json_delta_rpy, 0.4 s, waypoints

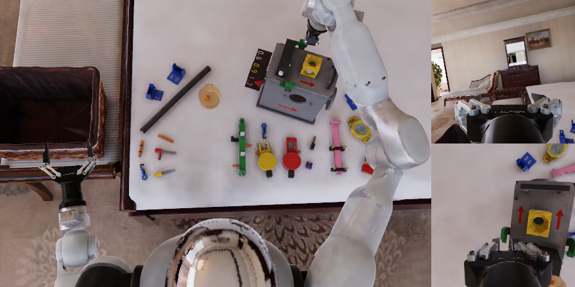R 707 -283 290, 32 -6 -95, -92 23 -32, 22. L 378 402 302, 98 17 5, 18 -97 -14, 101. Camera 51 11 1278, 31 -1 -95, 0 -100 1

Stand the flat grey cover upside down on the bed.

{"right": {"position": {"x": -30.4, "y": -3.0, "z": 29.3}, "rotation": {"roll": -11.3, "pitch": 2.7, "yaw": 22.6}, "grip": 0.62}}
